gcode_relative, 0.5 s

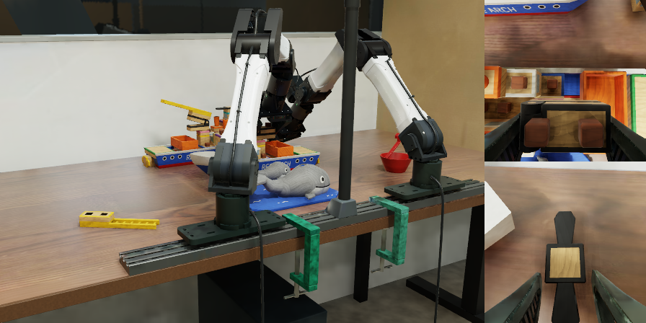R 596 -221 45, 69 7 -72, 10 -100 0, 43. L 423 -66 115, 50 -2 -87, -3 -100 0, 63. Camera -784 651 379, 86 -46 -24, -47 -88 0

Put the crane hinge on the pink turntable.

T1 G91 G1 X0.0 Y0.7 Z0.1 A0.0 B0.0 C0.0 S42.2
T2 G91 G1 X-0.1 Y-0.2 Z0.3 A0.2 B-0.2 C0.0 S51.1
